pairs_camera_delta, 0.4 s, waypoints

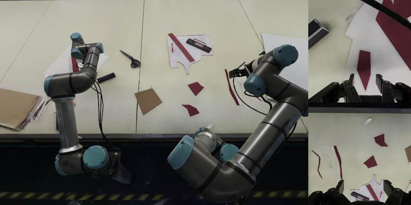R 453 -139 865, -2 8 100, -100 -1 -2, 88. L -557 -314 1421, 1 52 85, -98 -15 11, 52. Camera 1083, -1 -52 -85

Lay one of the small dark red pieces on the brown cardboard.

L: position x=-2 y=+4 z=+10 rotation rx=+0.0 ry=+0.0 rz=+0.1 grip=-1
